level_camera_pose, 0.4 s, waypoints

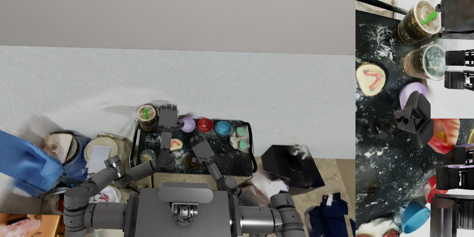R 151 1241 524, 11 90 42, -1 42 -91, 19, tips -58 -72 132, -65 -107 130, -32 -98 103, -6 -90 64. L -14 1082 632, 17 98 14, -38 -7 92, 36, tips -58 86 126, -61 126 120, -39 153 127, -11 105 32. Camera 1335, 1 86 51, 100 -1 0
R538810381511590542499542409019t500500500i500500500m500500500r500500500 L496770408517598514462493592036t500500500i500500500m500500500r500500500

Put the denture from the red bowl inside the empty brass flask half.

R536812376509590542505542409015 L496770408517598514462493592037t500501499
